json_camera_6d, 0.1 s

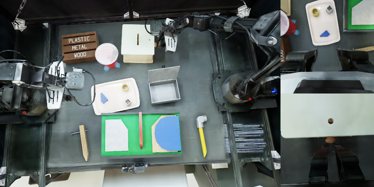R 89 -236 869, -46 18 87, 2 -98 21, 7. L -240 -7 655, 30 19 93, 2 98 -21, 42. Camera 852, -1 -21 -98
{"right": {"position": [0.089, -0.236, 0.869], "rotation": [-0.887, -0.116, -0.447, 0.021, -0.977, 0.211], "gripper": 0.007}, "left": {"position": [-0.240, -0.007, 0.655], "rotation": [0.953, -0.085, -0.291, 0.023, 0.977, -0.210], "gripper": 0.042}}

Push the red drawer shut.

{"right": {"position": [0.082, -0.232, 0.867], "rotation": [-0.884, -0.115, -0.453, 0.017, -0.977, 0.214], "gripper": 0.007}, "left": {"position": [-0.240, -0.006, 0.658], "rotation": [0.957, -0.079, -0.279, 0.019, 0.977, -0.211], "gripper": 0.042}}
